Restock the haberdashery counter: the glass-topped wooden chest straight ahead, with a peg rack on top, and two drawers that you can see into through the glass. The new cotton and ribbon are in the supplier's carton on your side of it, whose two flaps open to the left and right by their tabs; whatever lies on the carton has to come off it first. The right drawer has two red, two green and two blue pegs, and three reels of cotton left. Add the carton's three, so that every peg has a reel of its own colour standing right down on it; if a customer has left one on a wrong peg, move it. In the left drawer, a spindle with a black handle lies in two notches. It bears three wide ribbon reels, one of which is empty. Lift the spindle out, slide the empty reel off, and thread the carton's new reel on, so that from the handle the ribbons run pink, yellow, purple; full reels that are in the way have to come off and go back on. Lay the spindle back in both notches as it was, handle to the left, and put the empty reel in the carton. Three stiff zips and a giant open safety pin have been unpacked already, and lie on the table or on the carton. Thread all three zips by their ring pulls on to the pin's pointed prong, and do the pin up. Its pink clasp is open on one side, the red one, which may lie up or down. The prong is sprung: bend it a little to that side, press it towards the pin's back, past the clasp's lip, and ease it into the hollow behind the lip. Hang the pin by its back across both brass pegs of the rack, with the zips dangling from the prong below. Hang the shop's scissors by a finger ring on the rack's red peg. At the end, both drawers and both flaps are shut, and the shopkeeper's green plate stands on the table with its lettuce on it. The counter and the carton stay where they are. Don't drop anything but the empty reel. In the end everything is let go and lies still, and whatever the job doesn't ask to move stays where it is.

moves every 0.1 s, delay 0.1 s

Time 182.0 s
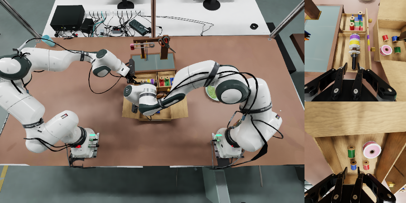C568 R499744328542591499503499600040e577629322 L459736388546589503508499400038e333632337

R509528501
R510531500
R509531498
R506525497
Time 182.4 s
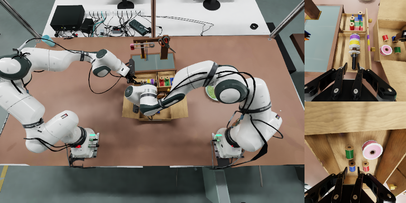C568 R502748329543590499502500600040e577630323 L459736388546589503508499400038e333632337

R504519497
R502513498
R502511498
R501510499
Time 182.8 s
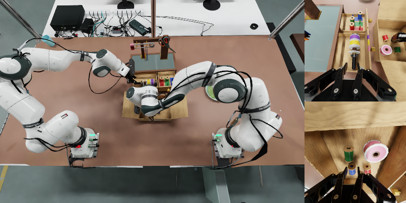C568 R503752328543590499502500600040e577631324 L459736388546589503508499400038e333632337

R501510499
R501510499
R501510498
R502509498
R501506498
